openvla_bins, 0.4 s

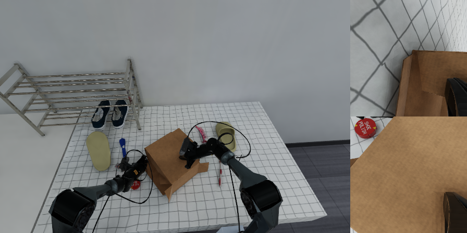R 34 209 864, -61 38 69, 32 -68 66, 0. L -159 247 920, 29 -16 95, 38 -89 -26, 0. Camera 926, 1 -67 -74

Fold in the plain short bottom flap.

128 128 128 128 128 128 0 118 135 122 130 129 132 0
